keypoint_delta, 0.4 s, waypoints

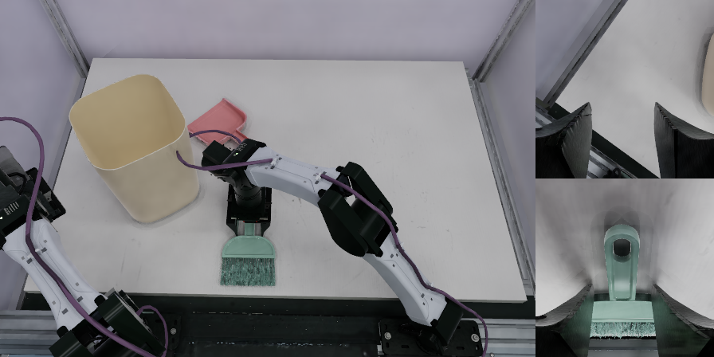R -51 943 410, 0 100 1, 100 0 -3, 50. L -461 780 375, -41 72 56, 80 -1 60, 55. Camera 956, -1 87 50, 100 1 0

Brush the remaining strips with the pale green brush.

R499501489507500493498499495 L500500500496500498503499503
